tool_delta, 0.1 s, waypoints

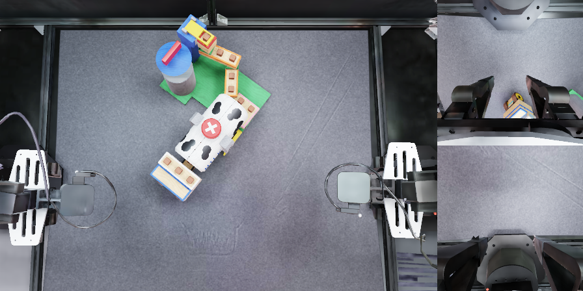R 296 642 -5, -3 100 1, 2 -1 100, 53. L -310 645 -11, 1 100 3, 0 -3 100, 53. Camera 844, 0 99 12, 100 0 0

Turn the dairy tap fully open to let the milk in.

done
